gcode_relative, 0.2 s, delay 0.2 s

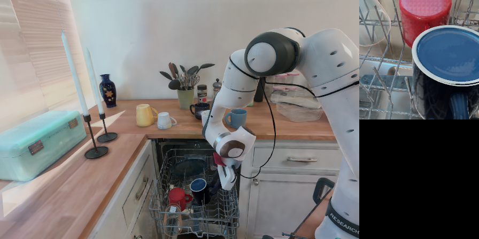R 470 53 -199, 30 32 -90, 78 -62 4, 37. Camera -39 591 473, 75 -54 -39, -61 -79 -6

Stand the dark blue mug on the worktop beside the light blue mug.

G91 G1 X-0.1 Y-0.3 Z0.6 A0.0 B0.0 C0.0 S37.5
